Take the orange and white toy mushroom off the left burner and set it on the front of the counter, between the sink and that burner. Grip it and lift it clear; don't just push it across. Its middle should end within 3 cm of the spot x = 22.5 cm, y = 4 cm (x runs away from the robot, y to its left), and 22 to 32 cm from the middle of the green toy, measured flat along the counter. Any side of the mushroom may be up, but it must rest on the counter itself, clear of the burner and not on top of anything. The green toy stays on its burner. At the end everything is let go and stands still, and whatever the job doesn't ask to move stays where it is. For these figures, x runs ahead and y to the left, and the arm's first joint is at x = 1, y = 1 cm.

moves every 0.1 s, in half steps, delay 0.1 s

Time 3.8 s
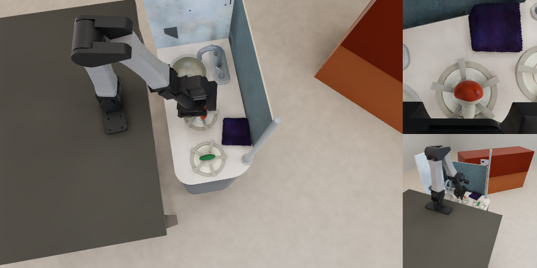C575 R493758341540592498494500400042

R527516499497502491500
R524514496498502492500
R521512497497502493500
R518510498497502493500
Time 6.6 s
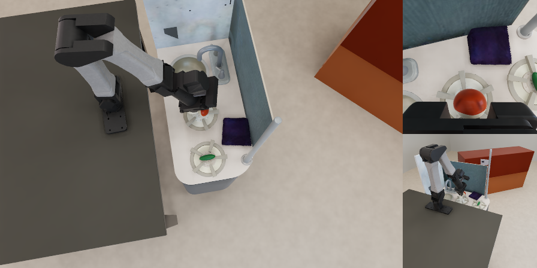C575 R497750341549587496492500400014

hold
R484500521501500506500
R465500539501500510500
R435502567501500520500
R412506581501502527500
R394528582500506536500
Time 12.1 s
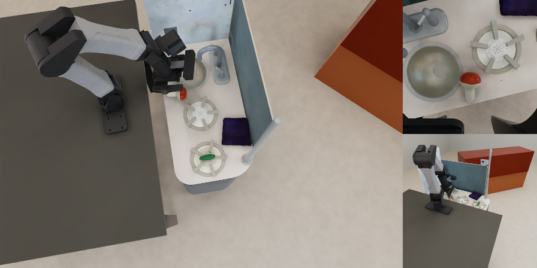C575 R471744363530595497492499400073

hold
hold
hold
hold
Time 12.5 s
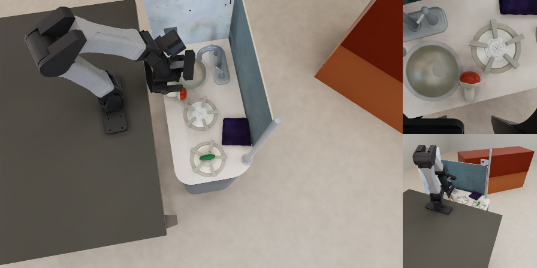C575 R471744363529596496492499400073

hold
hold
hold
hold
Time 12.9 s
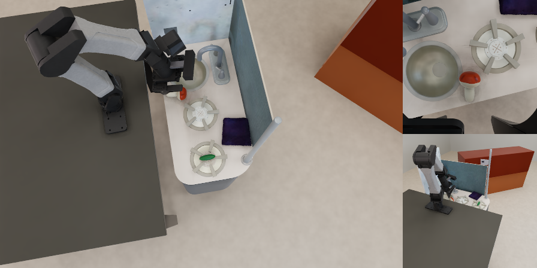C575 R471744363529596496492499400073

hold
hold
hold
hold
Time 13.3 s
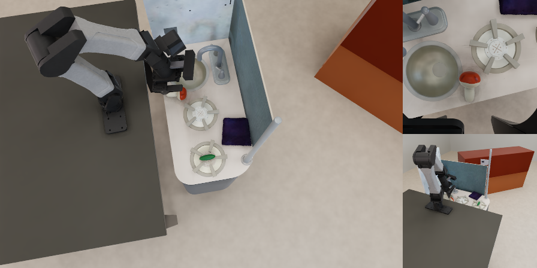C575 R471744363529596496492499400073

done
